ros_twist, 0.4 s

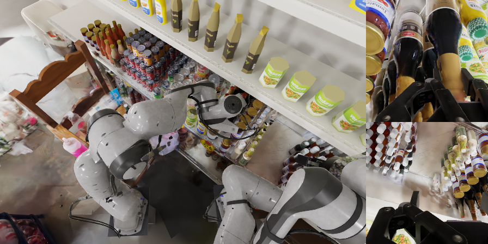R 39 -431 664, 42 -22 -88, 37 93 -5, 89. L 413 -228 381, 45 -10 -89, 30 95 4, 35. Camera -127 13 1275, 48 -3 -88, -4 -100 1

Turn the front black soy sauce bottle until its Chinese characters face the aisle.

right_twist: {linear: {x: 0.000, y: 0.000, z: 0.000}, angular: {x: 0.00, y: 0.00, z: 0.00}}
right_gripper: {position: 0.089}
left_twist: {linear: {x: -0.008, y: -0.002, z: 0.026}, angular: {x: 0.00, y: 0.00, z: -0.02}}
left_gripper: {position: 0.000}
